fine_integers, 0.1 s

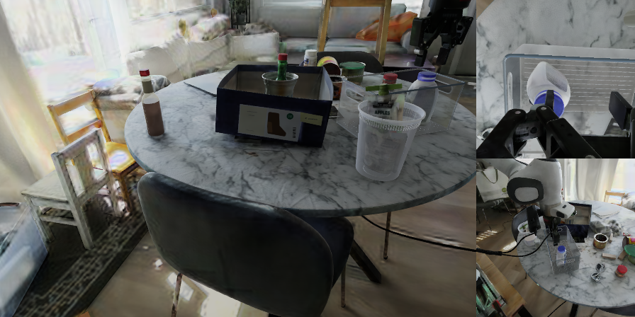R 409 -274 177, 1 3 -100, 55 83 3, 62. Camera 284 565 358, 57 -65 -51, -76 -64 -3
40934,-27433,17680,9074,30059,535,6189

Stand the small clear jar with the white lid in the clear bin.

38368,-22435,18273,11602,29655,368,6246
